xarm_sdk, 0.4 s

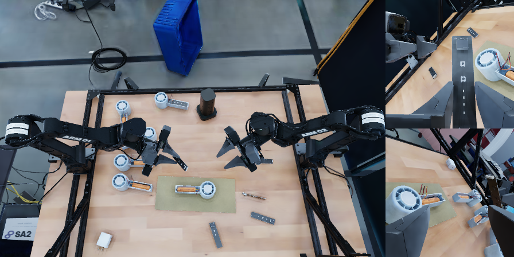R -30 -98 163, -48 84 -25, 52 50 70, 53. L -20 73 167, -33 -89 -33, -66 46 -59, 19. Camera -307 14 1035, 42 -1 -91, -2 -100 0
right.set_servo_cartesian([-29.8, -97.7, 163.1, 109.4, -42.5, -163.9])
right.set_gripper_position(568)
left.set_servo_cartesian([-20.3, 73.0, 166.8, -119.2, -47.4, -178.0])
left.set_gripper_position(205)

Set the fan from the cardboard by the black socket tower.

right.set_servo_cartesian([-61.9, -98.0, 134.5, 163.0, -54.2, -227.0])
right.set_gripper_position(850)
left.set_servo_cartesian([-59.2, 124.6, 145.4, -169.6, -49.7, -119.1])
left.set_gripper_position(64)
